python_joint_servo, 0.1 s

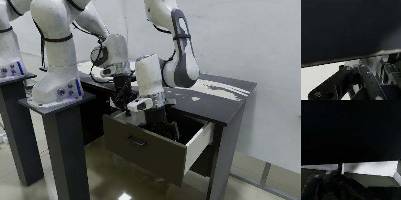R joints -49 48 -19 -124 133 177 -32, 57 -705 209, -7 -26 -96, 30 -93 23, 86. L joints -48 65 -34 -89 24 161 94, 113 -490 269, -24 -35 -91, 9 -94 34, 20. Camera -475 -1017 665, 76 52 -39, 57 -82 3
right.servo_j([-0.857, 0.833, -0.324, -2.166, 2.326, 3.081, -0.551])
right.gripper.move(0.086)
left.servo_j([-0.839, 1.140, -0.588, -1.561, 0.422, 2.813, 1.636])
left.gripper.move(0.020)

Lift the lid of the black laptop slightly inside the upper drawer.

right.servo_j([-0.808, 0.820, -0.332, -2.176, 2.363, 3.051, -0.564])
left.servo_j([-0.872, 1.133, -0.588, -1.582, 0.417, 2.835, 1.598])
left.gripper.move(0.000)
